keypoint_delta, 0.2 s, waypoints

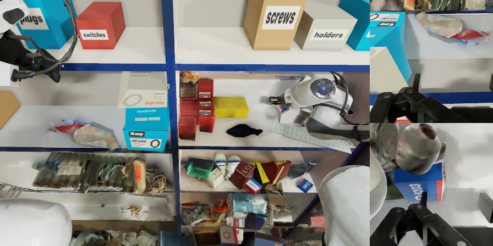R 424 645 801, 0 72 69, -100 -1 1, 69. L -358 299 466, -1 88 47, -100 -2 2, 88. Camera 1035, 0 69 72, 100 0 0

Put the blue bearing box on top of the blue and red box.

R501501503493499501502500499
